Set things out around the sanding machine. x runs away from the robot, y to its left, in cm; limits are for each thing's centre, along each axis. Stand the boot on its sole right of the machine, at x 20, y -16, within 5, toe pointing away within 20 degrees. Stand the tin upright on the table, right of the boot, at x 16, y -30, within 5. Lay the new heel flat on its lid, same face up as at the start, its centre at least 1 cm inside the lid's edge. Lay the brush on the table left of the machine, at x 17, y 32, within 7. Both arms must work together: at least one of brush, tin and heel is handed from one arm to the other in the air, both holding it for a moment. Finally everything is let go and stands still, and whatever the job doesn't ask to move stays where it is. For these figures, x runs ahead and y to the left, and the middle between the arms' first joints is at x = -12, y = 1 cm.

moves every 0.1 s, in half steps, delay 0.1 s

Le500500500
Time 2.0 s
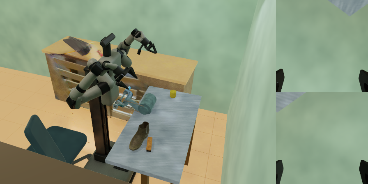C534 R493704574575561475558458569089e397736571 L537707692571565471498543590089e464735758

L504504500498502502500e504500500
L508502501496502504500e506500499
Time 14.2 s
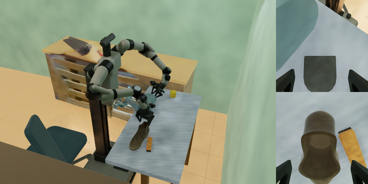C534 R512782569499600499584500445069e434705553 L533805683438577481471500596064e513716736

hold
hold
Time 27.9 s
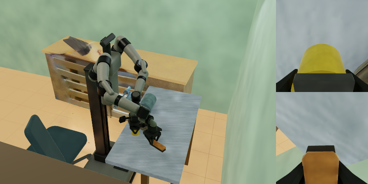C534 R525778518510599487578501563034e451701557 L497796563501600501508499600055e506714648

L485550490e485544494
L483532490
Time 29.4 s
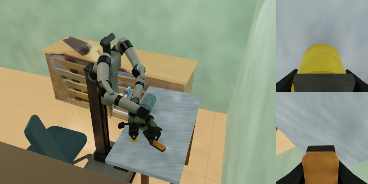C534 R524778518509599487577501564034e451701557 L495807562500600500508500600057e502722646

L500500500500500500516
hold
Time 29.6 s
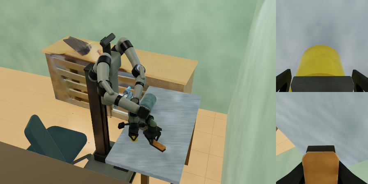C534 R524778518509599487577501564034e451701557 L494807562500600500508500600073e502722646

hold
hold
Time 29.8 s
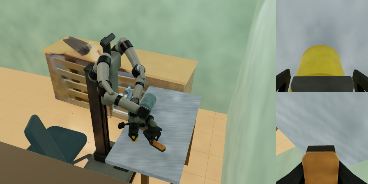C534 R524778518509599487577501564034e451701557 L494807562500600500508500600074e502722646

hold
L500480500
L500462500
L507424505
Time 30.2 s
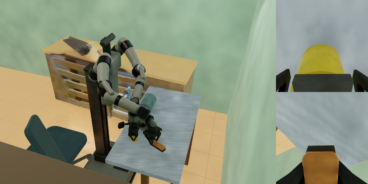C534 R524778518509599487577501564034e451701557 L494805561500600499510501600074e503721647

L520400514
L559414542501488508500
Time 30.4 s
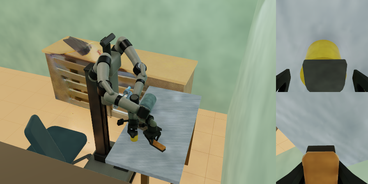C534 R524778518509599487577501564034e451701557 L493797561499600499510501599074e506717648

L590442569502480516500
R502500516500494500490 L625470597506474519500
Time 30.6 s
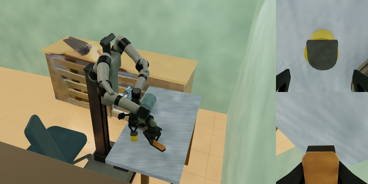C534 R524778518509599487577501564034e451701557 L496787564494600497508504600074e511712654

R503502530500488500490 L634476604506474521500
R505504564496472498490 L620472602503476524490
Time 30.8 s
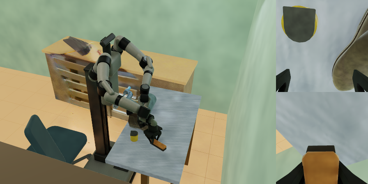C534 R526778521511599489575500567034e451701557 L509784573487599497498502600074e517711663

R497510585494462499490 L614472602503476524490
R499506601492456497490 L606472609493474529495
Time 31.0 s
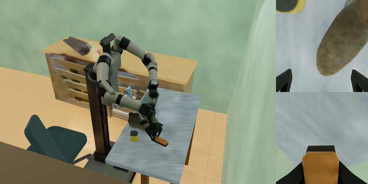C534 R528779531513599490565499576034e449700557 L520781582478598496490502599067e522710673

R503502600492456497490 L601470614483472532500
R503504604492454497490 L595472621479470532500
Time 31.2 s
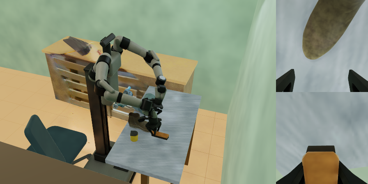C534 R529780542516598490551500586034e447699556 L530777592469595490482505598064e525710684

R504506608492452497490 L594476623481470532500
R504508610492452497490 L587474613481472532500
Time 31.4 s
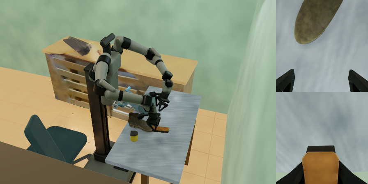C534 R530780554519598491535502594034e446699556 L539774603460589479471509595064e526710696

R506508610492452497490 L580476608481474530500
R508508616494450497490 L559490584488480523500
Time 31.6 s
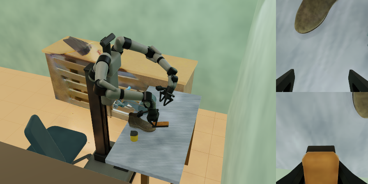C534 R530781564522597491519505598034e446699556 L547770613453582468462514591064e526711705

R510510630496448498490e531534505 L539500562496486515500e495494529
R510512630494448499490e539540508 L511498525499496508500e499488506
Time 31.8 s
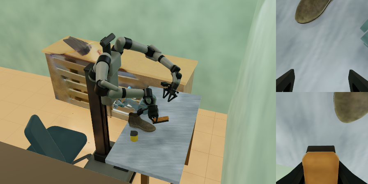C534 R532781576525597493501507600034e448701557 L554769621450578461454514588064e525711710

R509516626494448499490 L503496508
R509512620494450497490 L504496502
